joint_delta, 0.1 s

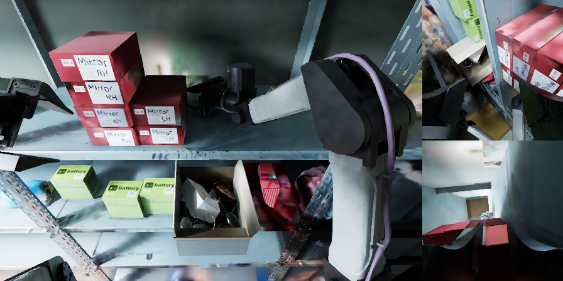R joints 22 115 74 32 -22 87, 491 55 42, 70 70 -14, -11 -9 -99, 39. L joints 30 55 73 -75 20 -56, 208 270 106, 62 -5 -78, 77 -16 62, 86. Camera -94 -2 338, 78 -2 -63, -2 -100 1

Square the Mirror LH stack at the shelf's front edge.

R516494491522492502500 L500500500500500500501
